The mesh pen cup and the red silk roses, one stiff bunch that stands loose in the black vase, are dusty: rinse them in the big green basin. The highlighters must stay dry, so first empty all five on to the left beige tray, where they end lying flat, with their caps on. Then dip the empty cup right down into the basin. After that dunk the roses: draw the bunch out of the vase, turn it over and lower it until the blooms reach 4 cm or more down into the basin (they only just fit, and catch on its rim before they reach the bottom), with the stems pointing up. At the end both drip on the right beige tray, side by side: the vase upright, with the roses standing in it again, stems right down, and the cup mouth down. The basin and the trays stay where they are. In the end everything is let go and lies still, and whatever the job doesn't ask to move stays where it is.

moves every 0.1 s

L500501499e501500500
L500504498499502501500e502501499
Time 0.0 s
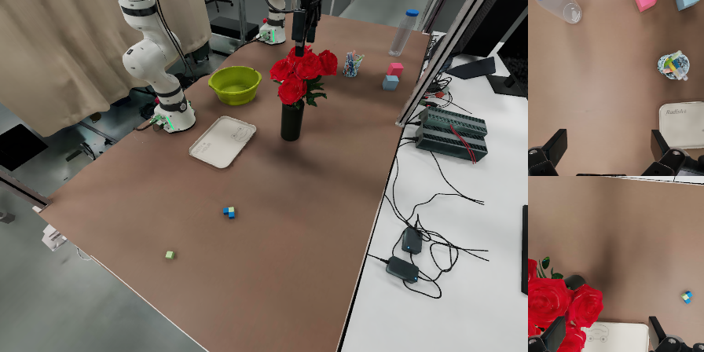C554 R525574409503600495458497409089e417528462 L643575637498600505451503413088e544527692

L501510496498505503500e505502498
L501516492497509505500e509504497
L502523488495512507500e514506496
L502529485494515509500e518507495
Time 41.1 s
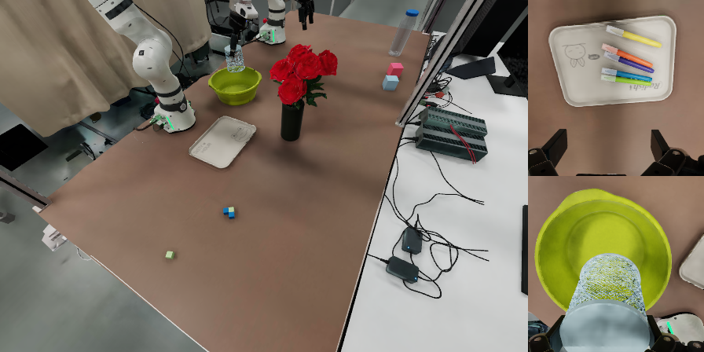C554 R458633533473596496499496400084e376524485 L557628589523597488549499587088e519522707

R490489509505497504490
R493489507504497503490
R496491505503498502490
R498494503
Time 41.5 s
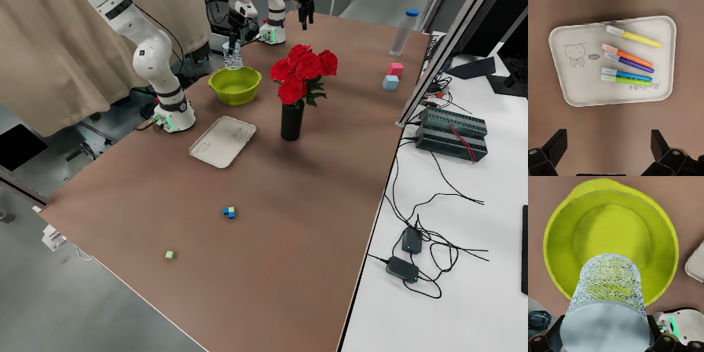C554 R455630535469595500502500400084e376524484 L557628589523597488549499587088e519522707

R499497501
hold
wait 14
R508497488499502499490e500500500
R528487457499509499490e499500499
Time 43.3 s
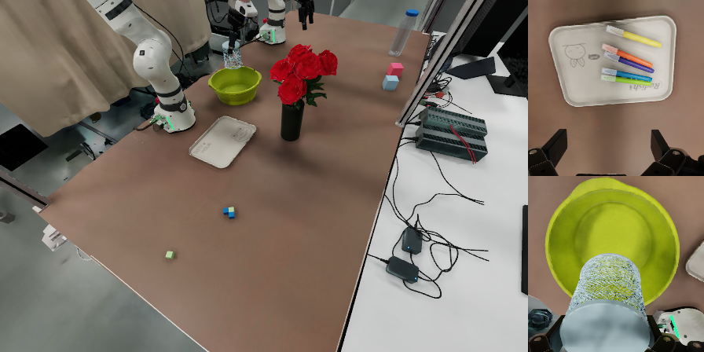C554 R456629534469595500501501400084e375524484 L557628589523597488549499587088e519522707

R548472407499518498490e497500498
R557456350498528498490e494501498
R542461375499522499490e494501499
R522454350500526499490e491502501
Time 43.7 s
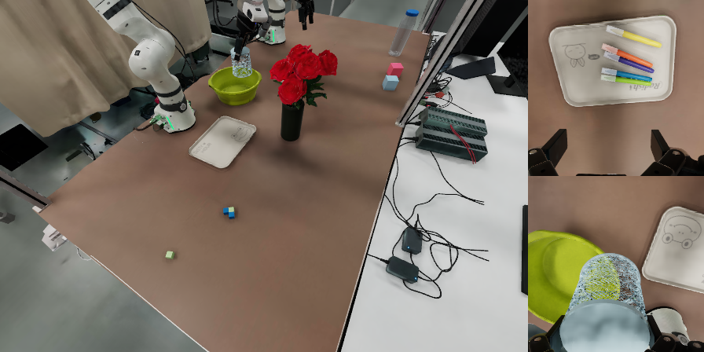C554 R470620498471595508476501403084e374524483 L557628589523597488549499587088e519522707

R506468402499517499490e493502502
R485461370498523500490e488503503
R456457350498529500490e485504506
R459465380499523500490e488503506
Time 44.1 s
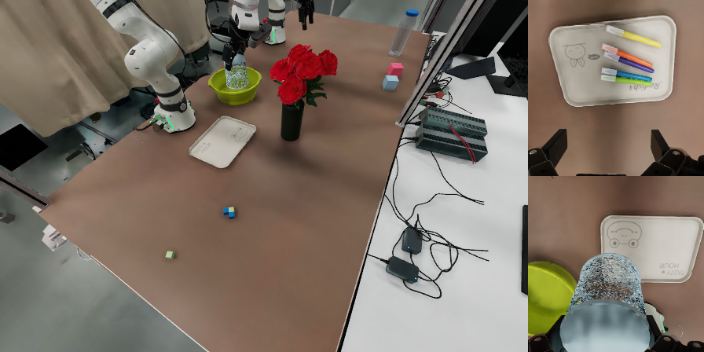C554 R465610458474595514452500413084e371524484 L557628589523597488549499587088e519522707

R439465383501525500490e487504509
R432470405500522501490e489504510
R439476426499517502490e492503509
R460484455499510501490e496502506
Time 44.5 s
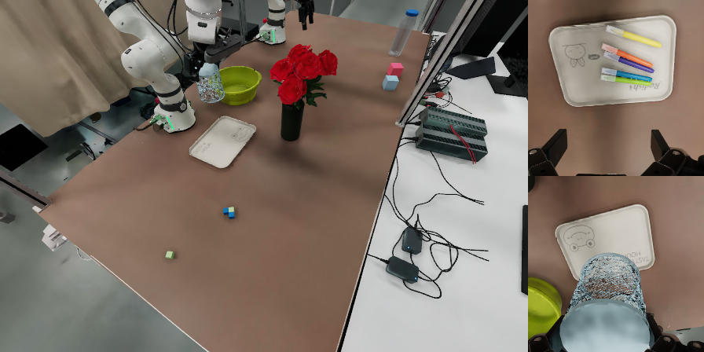C554 R446603430479595523432502427084e367526486 L557628589523597488549499587088e519522707

R482490479499504501490
R496494493
R500496496498498502490
R500496496498498502490
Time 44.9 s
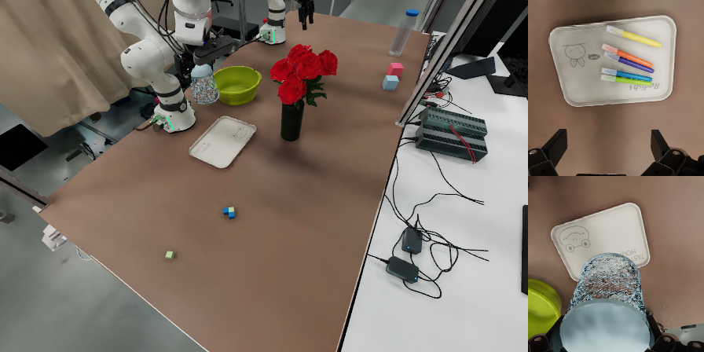C554 R443602428480595524430503429084e366526487 L557628589523597488549499587088e519522707

R500496495498499502490
R500496495
R500497496
R500499497
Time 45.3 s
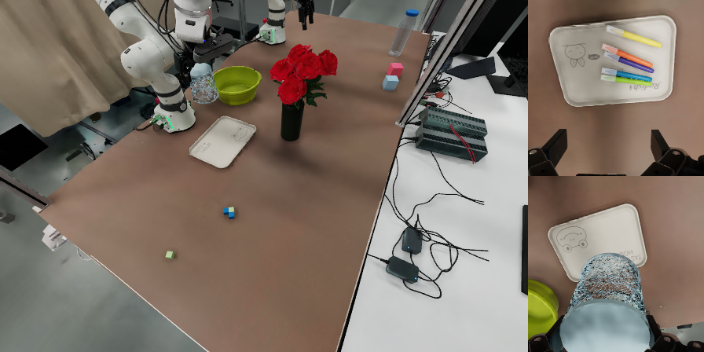C554 R443601427479595522431501428084e366526487 L557628589523597488549499587088e519522707

R501500498
hold
hold
hold
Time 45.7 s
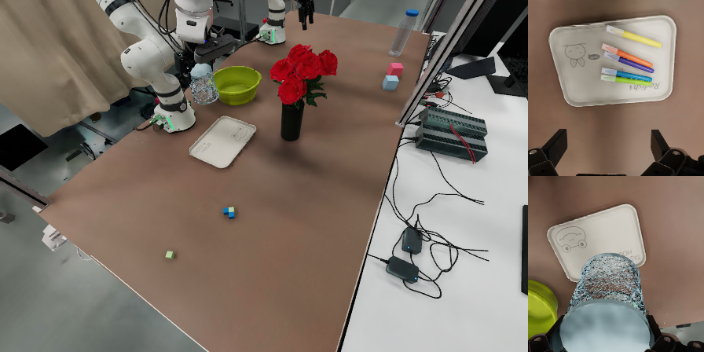C554 R443601427478595522431500428084e367526487 L557628589523597488549499587088e519522707

hold
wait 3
R499515500
R499530500
R499545500
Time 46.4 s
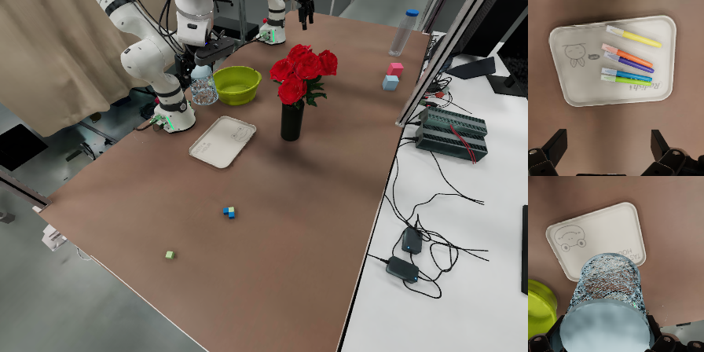C554 R443602427477595522431500428084e367526486 L557628589523597488549499587088e519522707

R501543499
R501548499
R502549499
R502554499
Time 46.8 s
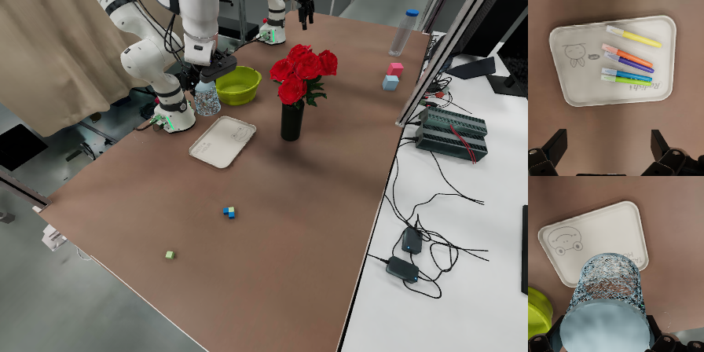C554 R443615427476594523430500428084e369525485 L557628589523597488549499587088e519522707

R501545499
R500547499
R501548498499500497490
R501553498499500497490
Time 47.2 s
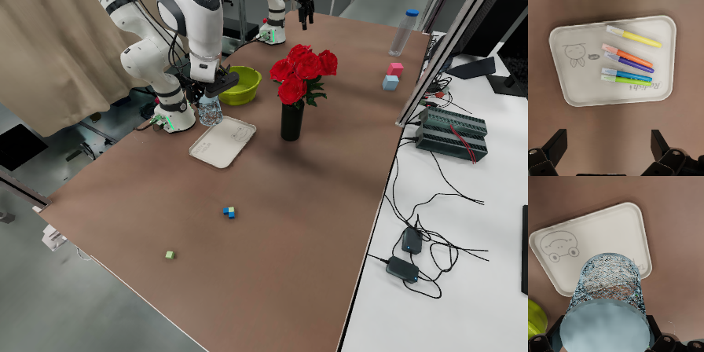C554 R443627427476594523430500428084e372524484 L557628589523597488549499587088e519522707

R500545499
R500547499
R500548499499499497490
R500553499499499497490
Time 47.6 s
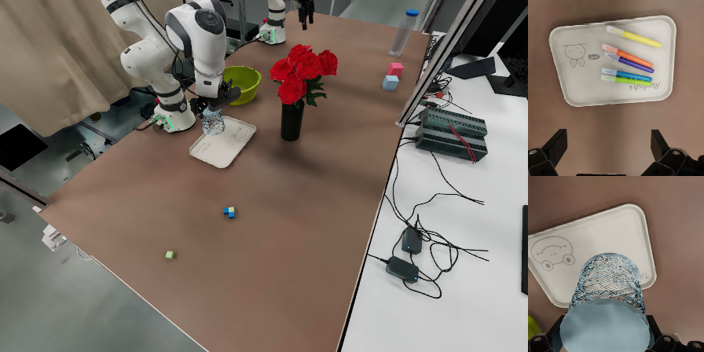C554 R443640427476594523430500428084e376523481 L557628589523597488549499587088e519522707

R500545499
R499546500
R500548499
R500552499
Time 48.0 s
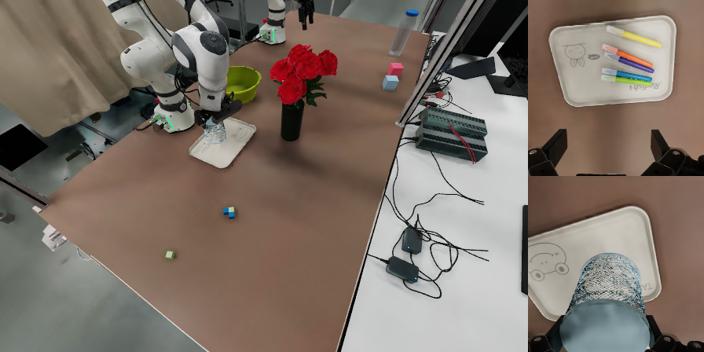C554 R443650427476594522430499428084e381522477 L557628589523597488549499587088e519522707

R500544500
R500546501
R501547501
R501544501
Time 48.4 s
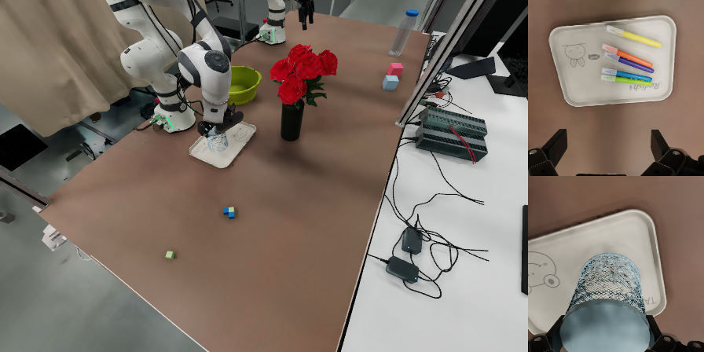C554 R443664426476595522431499428084e389522471 L557628589523597488549499587088e519522707

R501538502
R502531503
R503521503500501497490
R503513504500501496490
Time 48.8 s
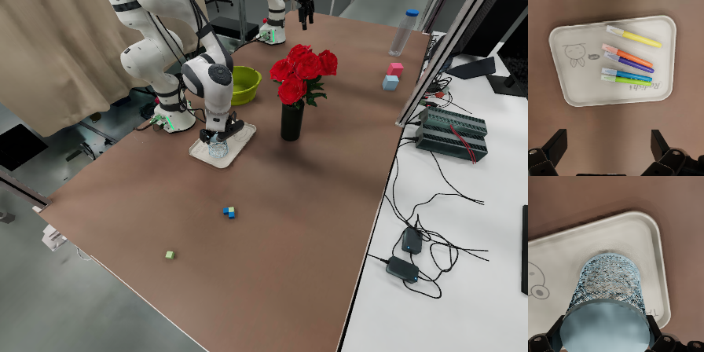C554 R442672426474594522431498427084e396523467 L557628589523597488549499587088e519522707

R503507504500501496490
R504504504500501496490
R504503504500501496514
R504503504500501496506
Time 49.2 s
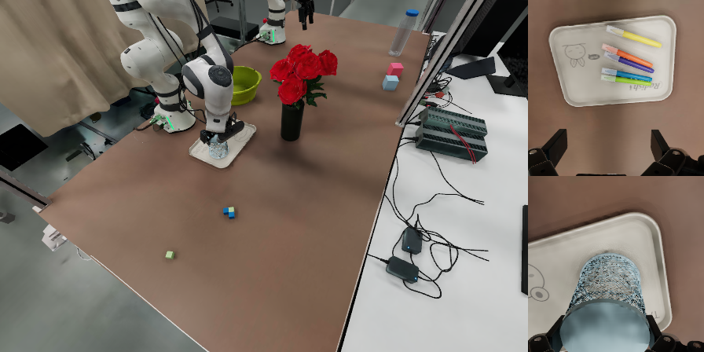C554 R443672426475594522431499428086e397523466 L557628589523597488549499587088e519522707

R503503504500501496506
R501502504
R500501504
R499499503
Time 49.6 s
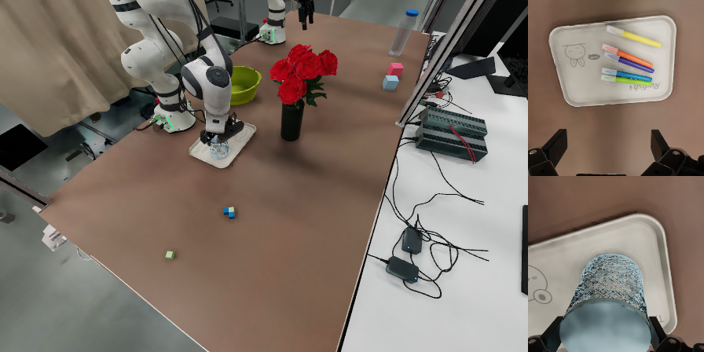C554 R443674427478595522430501428089e396523466 L557628589523597488549499587088e519522707

R500498502
R500497501
R500498500
hold
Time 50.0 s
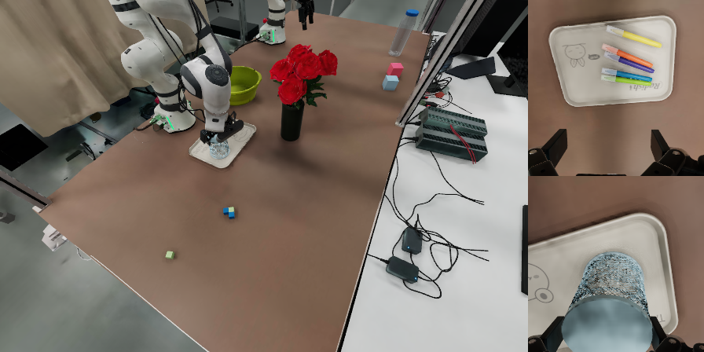C554 R443673427479595522431501428089e395523467 L557628589523597488549500587088e519522707

hold
R499482500
R499463500
R499445500
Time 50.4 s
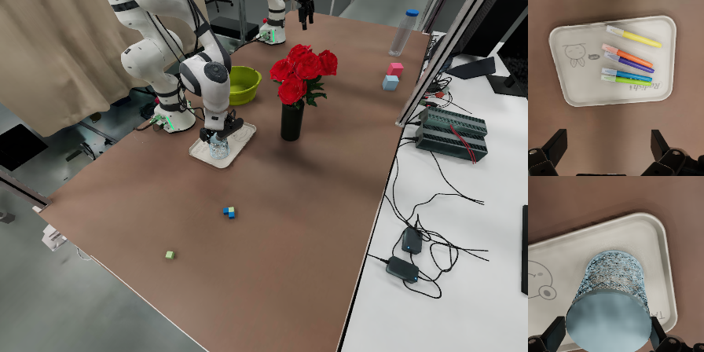C554 R444669427479595522431502428089e392522469 L557628589523597488549500587088e519522707

R498433499
R498428498
R496428497498500503500
R494429496498500504500
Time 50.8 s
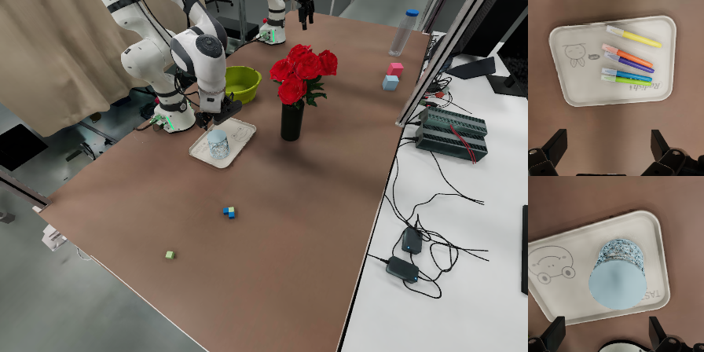C554 R445650428482595524431505427089e378523478 L557628589523597488549500587088e519522707

R493430495498500504500
R493450494497501505500
R493469494497502505500
R493486494497502506500
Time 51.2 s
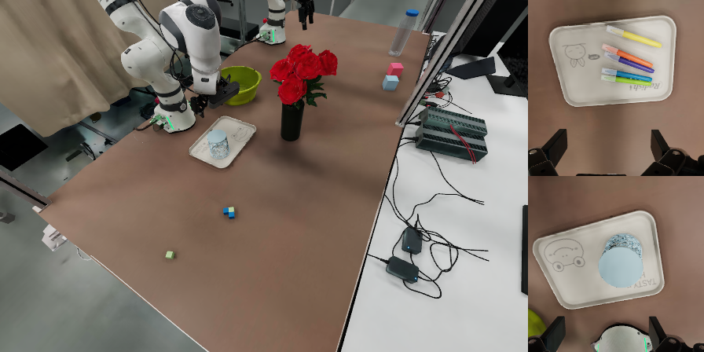C554 R445637428484596523432506427089e370524483 L557628589523597488549500587088e519522707

R492495494498502507500
R493497494498502507500
R493497494498502507500
R495497494498502506500
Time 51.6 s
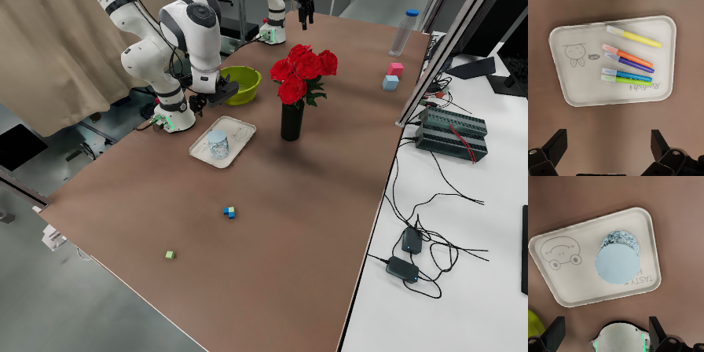C554 R444636428481596522432503427089e370525483 L557628589523597488549500587088e519522707

R498497494499501505500
R499499495500501503500
R500500497
hold
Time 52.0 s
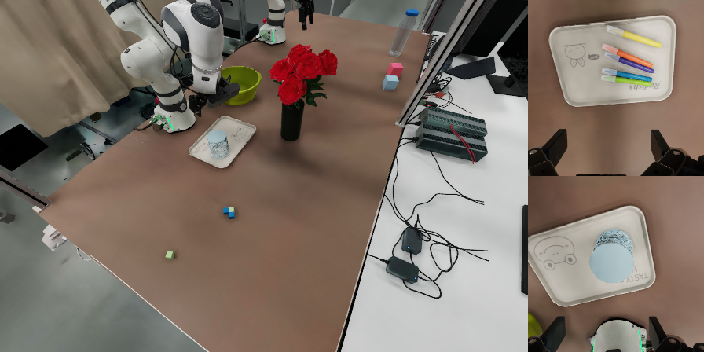C554 R443635427478595522431500428089e372524483 L557628589523597488549500587088e519522707

hold
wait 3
R501500503e498501501
R502502508503503499500e502500499
R505505515508508500500e508498496
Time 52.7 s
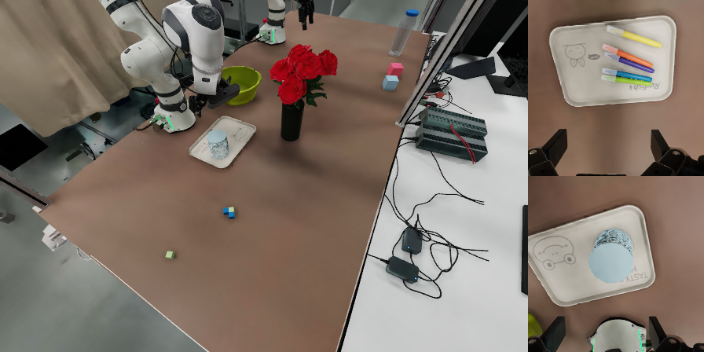C554 R443636427477595522430500428089e373524482 L557628589523597488549500587088e519522707

R509509524513514500500e517496491
R515513531519519501500e526495485
R521514536523524502500e535494479
R529513538527528503500e542495473
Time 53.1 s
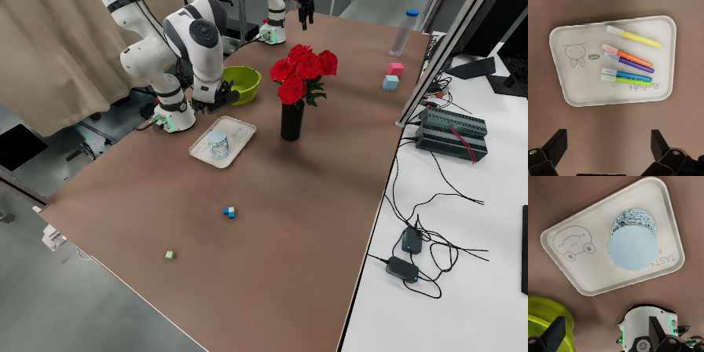C554 R446638437483589543418512444089e378523479 L557628589523597488549500587088e519522707

R537511538531531503500e547496467
R545507535533534503500e550499462
R553504529535536503500e552502458
R559500521536537503500e552506455
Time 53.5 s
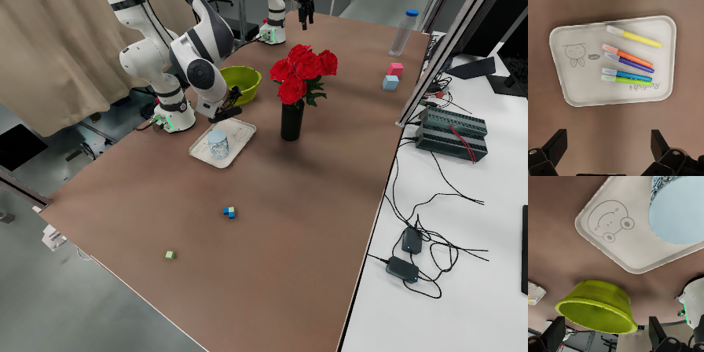C554 R458640449502569572405523480089e390522470 L557628589523597488549500587088e519522707

R564497511537538503500e551510452
R568495500537538503500e548513450
R569494487536538502500e545517449
R567495476535537501500e540520449
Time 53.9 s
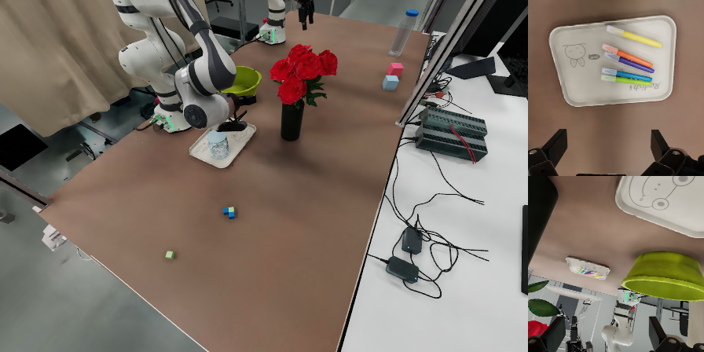C554 R475638451528544586405522520089e402525459 L557628589523597488549500587088e519522707

R563496465533535500500e536522451
R556498457531533500500e531524453
R549500453528530500500e526524457
R541502453525527499500e521523462
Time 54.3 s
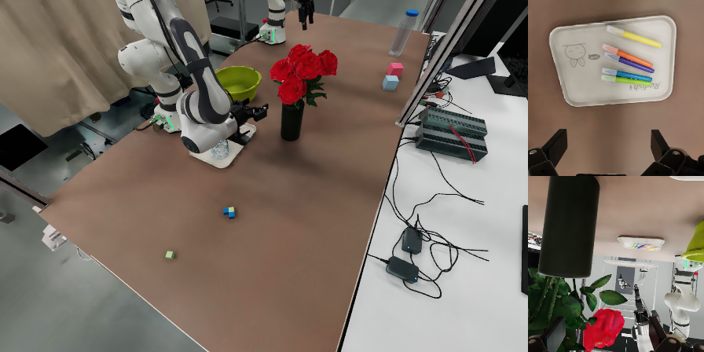C554 R494636440560514579420510559089e411531445 L557628589523597488549500587088e519522707

R533503456521523499500e517520468
R524504463516518499500e512517475
R516504473511513500500e508512483
R510502483507508501500e504507491
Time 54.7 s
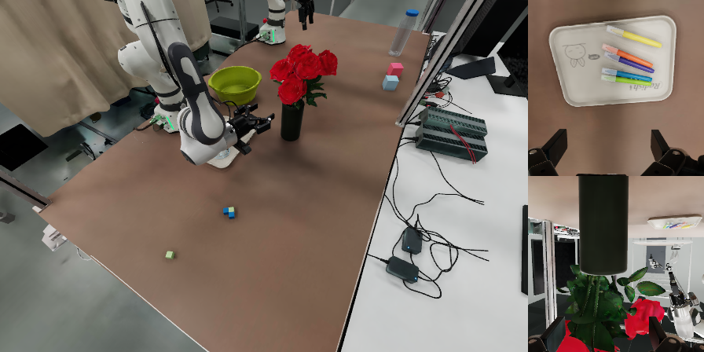C554 R500637431572501569431502572089e415536438 L557628589523597488549500587088e519522707

R506501490504505501500
R504500494503503502500
R503500495502503502500
R502501495502503502500
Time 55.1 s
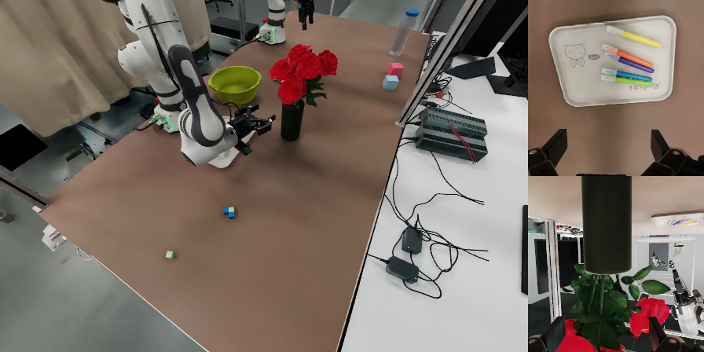C554 R501637430573500568432500573089e415536437 L557628589523597488549499587088e519522707

R501501495502503501500
R500502496501502501500
R500502498
R500503499
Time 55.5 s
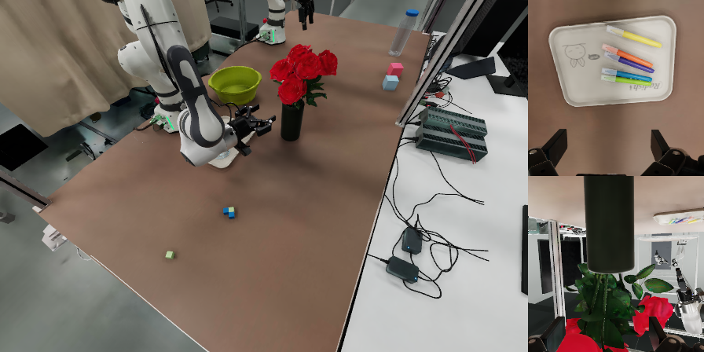C554 R501636429574500567433499574089e415536437 L557628589523597488549499587088e519522707

R500502500
R500502500
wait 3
R511501510
R522501520
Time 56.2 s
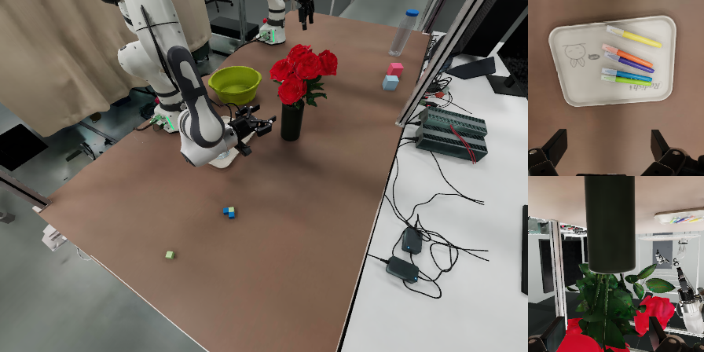C554 R503636429575499567433499575089e416537437 L557628589523597488549499587088e519522707

R531502528
R536503535
R538503537
R535503535
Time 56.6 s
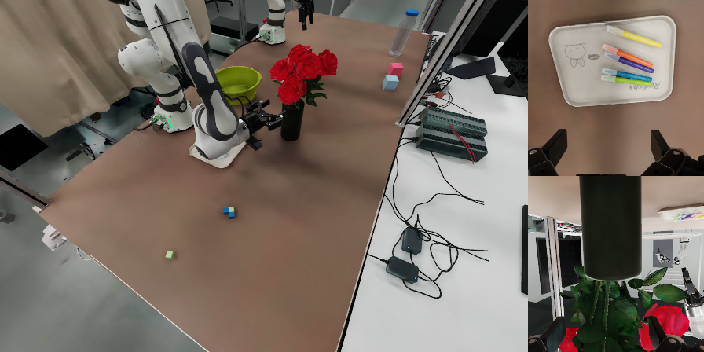C554 R513637438574498567433499574089e419537440 L557628589523597488549499587088e519522707

R534503534
R533502532
R530502530
R528502528
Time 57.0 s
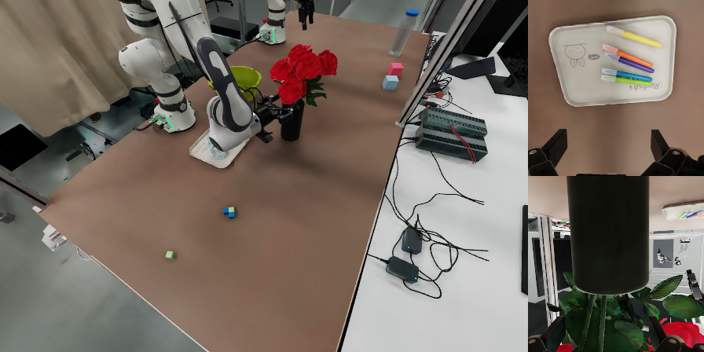C554 R523637447574499567433499574089e422537443 L557628589523597488549499587088e519522707

R525502525
R524502522
R521502518
R519502515
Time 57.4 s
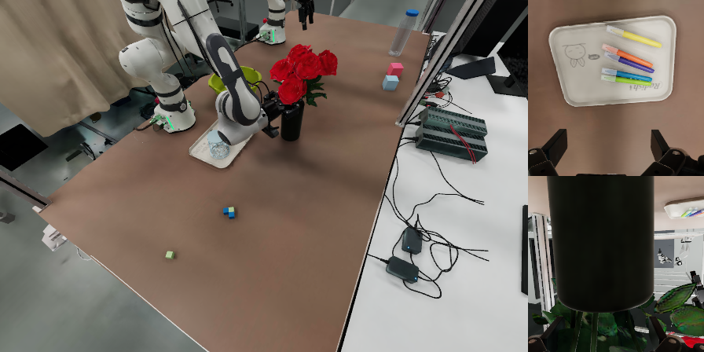C554 R529637453575499567433498575089e424537445 L557628589523597488549499587088e519522707

R513502509
R509502505
R506503502
R505503501
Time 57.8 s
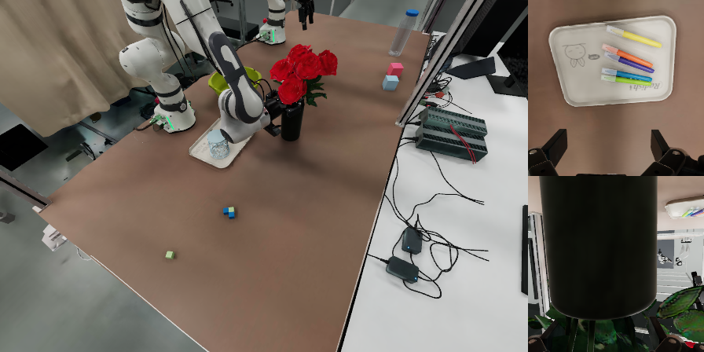C554 R531637455575499567433498575089e425537446 L557628589523597488549499587088e519522707

R505503501
R505502501
R504502502500500500460
R502501501500500500460
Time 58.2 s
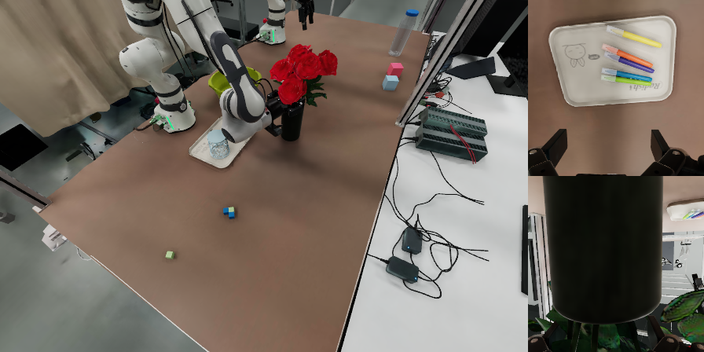C554 R532637455575500567433499575082e425537446 L557628589523597488549499587088e519522707

R500501500500500500460
R499501499500500500460
R499500499500500500460
R499500499500500500460
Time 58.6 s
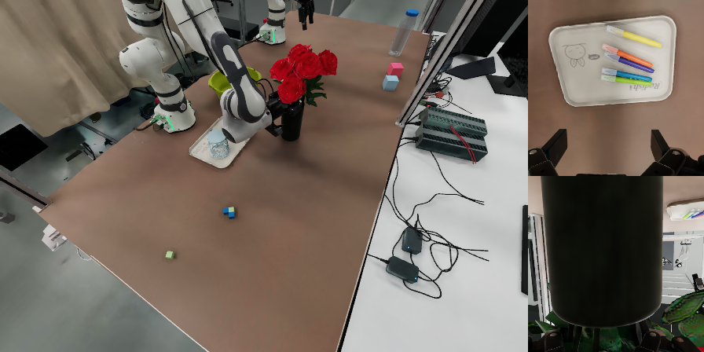C554 R532637456574500567433499574066e426537446 L557628589523597488549499587088e519522707

R499500499500500500460
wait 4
R499478495
R499457490
R498436487
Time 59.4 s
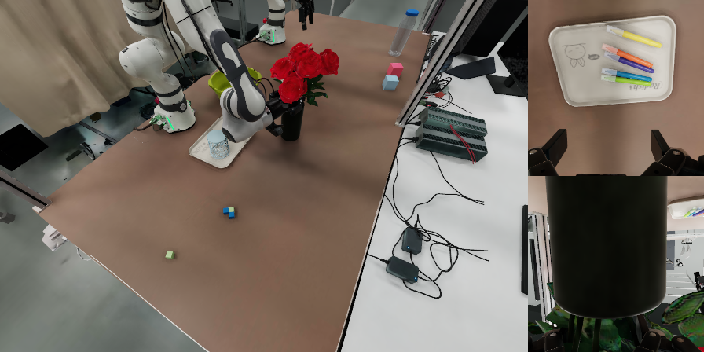C554 R533636454575500566434498575066e425536446 L557628589523597488549499587088e519522707

R497420486
R494413486
R491414487
R489417488
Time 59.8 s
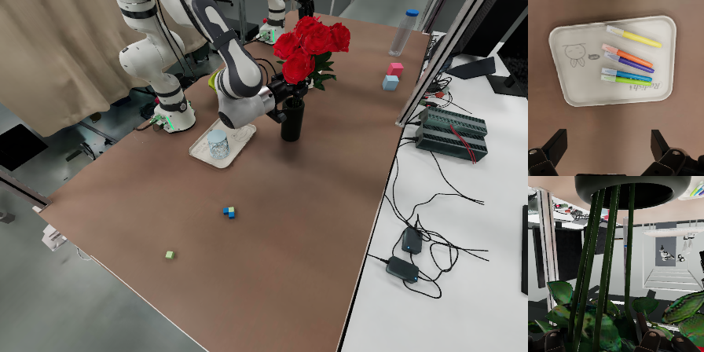C554 R535611448575499566434499575065e414529455 L557628589523597488549499587088e519522707

R489421490
R489424491
R490425492
R491425496
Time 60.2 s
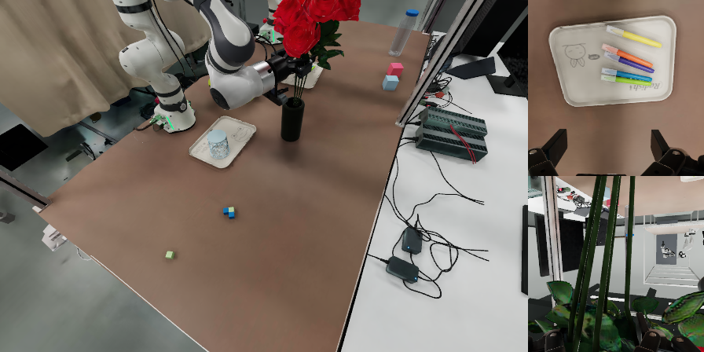C554 R534588444575499566434499575065e404524463 L557628589523597488549499587088e519522707

R491425499
R491425503
R491426505
R492448505
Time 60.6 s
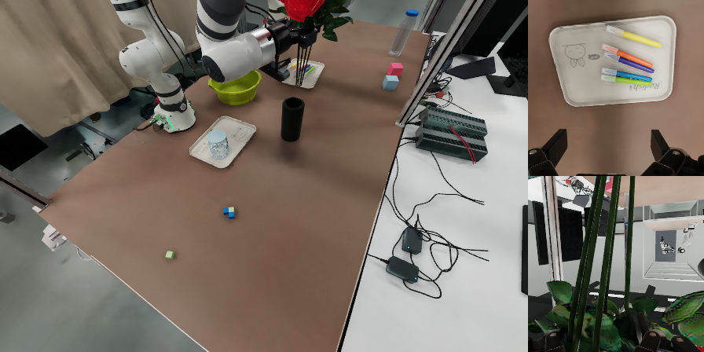C554 R534566443575498566434499575065e397523469 L557628589523597488549499587088e519522707

R493471504
R494491503
R495502502
R496504501
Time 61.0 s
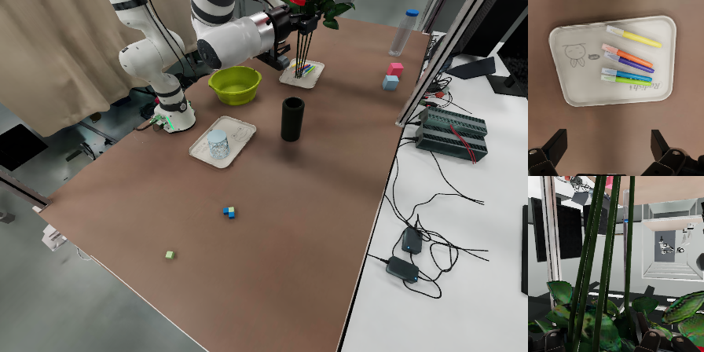C554 R533561444575499566433499575065e395522471 L557628589523597488549499587088e519522707

R497502501
R497501502
R498500502
R498499503
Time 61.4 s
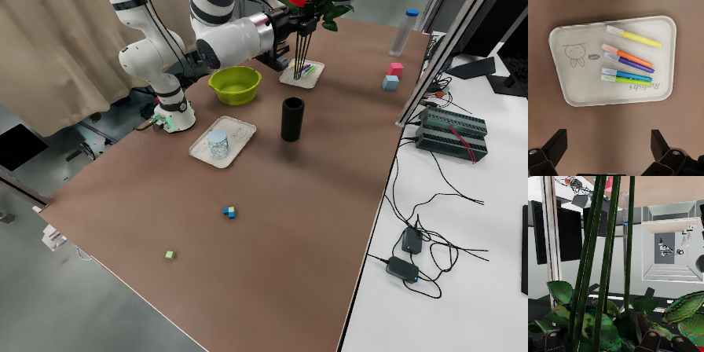C554 R532562443575500567433499575065e395522471 L557628589523597488549499587088e519522707

R499499503
R498498502
R498499502
R498499501
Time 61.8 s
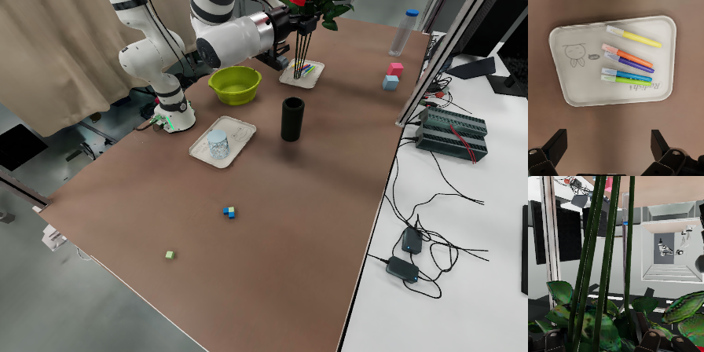C554 R532561444574500567433499574065e395522471 L557628589523597488549499587088e519522707

hold
hold
hold
hold
